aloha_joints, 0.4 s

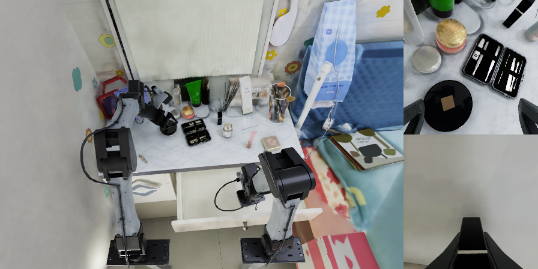R joints 11 108 23 4 -1 -4, 216 -183 -100, 15 5 -99, 27 -96 0, 20. L joints 2 129 108 -49 37 36, 511 149 107, 30 -59 -75, -69 -68 25, 95. Camera -131 -4 924, 56 1 -83, -1 -100 -2
[0.040, 2.245, 1.887, -0.859, 0.642, 0.629, 0.97, 0.199, 1.878, 0.398, 0.067, -0.013, -0.066, 0.21]

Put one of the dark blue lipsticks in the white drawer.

[0.064, 2.279, 1.865, -0.784, 0.625, 0.596, 0.97, 0.199, 1.878, 0.398, 0.067, -0.013, -0.066, 0.08]
